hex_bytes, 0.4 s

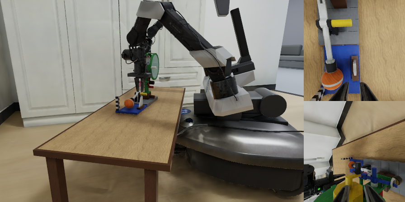R -70 69 1206, -24 64 -72, 19 76 62, 24. L -59 187 948, 0 100 0, 95 0 -32, 17. Camera 600, 0 25 97, 100 0 0

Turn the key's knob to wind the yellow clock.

8388178778087F382DBC9800800800800800800CBF
